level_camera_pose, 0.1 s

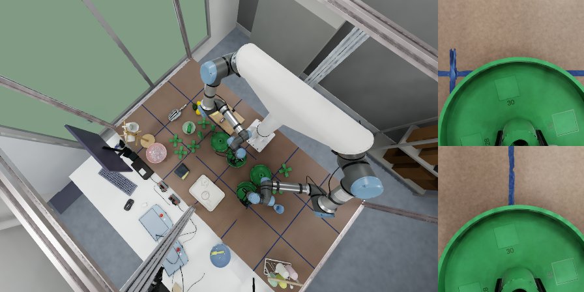R 176 1444 142, -1 100 0, -73 -1 68, 43. L 269 1442 -202, 0 100 -1, -73 1 68, 43. Camera 1503, 0 98 17, 100 0 0
R544861286499600500427499568043 L567861200500600499427501568043

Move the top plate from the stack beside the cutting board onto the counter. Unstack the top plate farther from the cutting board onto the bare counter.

R545868285499600500427500568003 L567868199500600499427500568003
